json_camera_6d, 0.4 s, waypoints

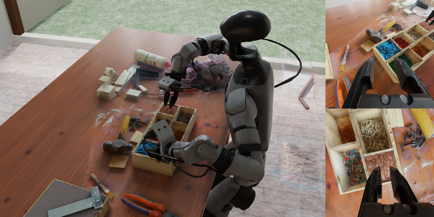R 22 -14 1297, -25 95 21, -84 -32 44, 17. L -27 125 1028, -51 2 86, 80 -37 48, 39. Camera 837, 0 -80 -59
{"right": {"position": [0.022, -0.014, 1.297], "rotation": [-0.487, 0.071, -0.870, -0.838, -0.319, 0.443], "gripper": 0.017}, "left": {"position": [-0.027, 0.125, 1.028], "rotation": [-0.327, -0.930, -0.169, 0.797, -0.368, 0.479], "gripper": 0.039}}

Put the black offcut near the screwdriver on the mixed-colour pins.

{"right": {"position": [0.030, -0.049, 1.336], "rotation": [-0.332, 0.149, -0.931, -0.930, -0.214, 0.298], "gripper": 0.019}, "left": {"position": [-0.027, 0.125, 1.028], "rotation": [-0.328, -0.930, -0.164, 0.799, -0.366, 0.477], "gripper": 0.040}}
